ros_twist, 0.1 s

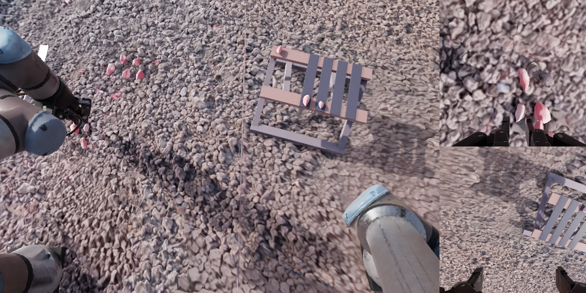R 380 -539 418, 47 2 -88, -2 100 1, 87. L 422 390 65, 0 0 -100, -10 99 0, 21. Camera 66 -5 764, 34 -2 -94, -3 -100 1

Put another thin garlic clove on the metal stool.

right_twist: {linear: {x: 0.000, y: 0.000, z: 0.000}, angular: {x: 0.00, y: 0.00, z: 0.00}}
right_gripper: {position: 0.088}
left_twist: {linear: {x: 0.000, y: 0.000, z: 0.000}, angular: {x: 0.00, y: 0.00, z: 0.00}}
left_gripper: {position: 0.022}
